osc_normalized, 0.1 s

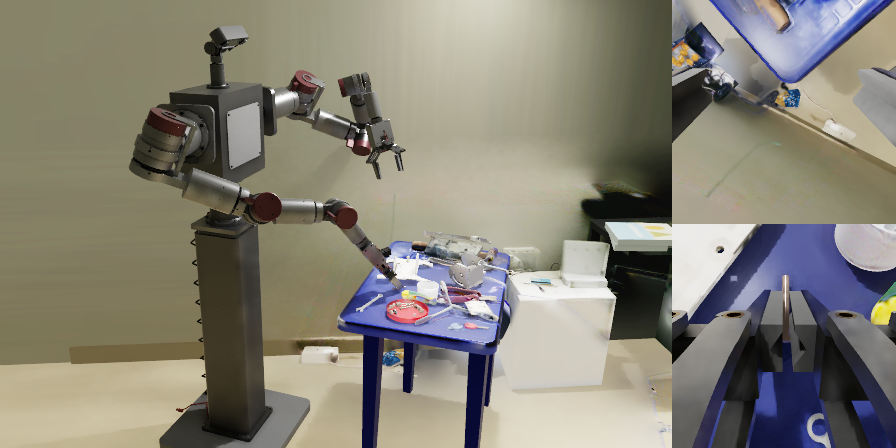R 503 82 22, 46 40 -79, 65 -76 0, 4. L 369 462 265, 28 0 -96, -64 -75 -19, 82. Camera 940 -1676 883, -32 88 -34, 94 34 0

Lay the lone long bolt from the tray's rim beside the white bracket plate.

[0.000, 0.000, 0.000, 0.000, 0.000, 0.000, 0.59, 0.000, 0.000, 0.000, 0.000, 0.000, 0.000, -0.98]
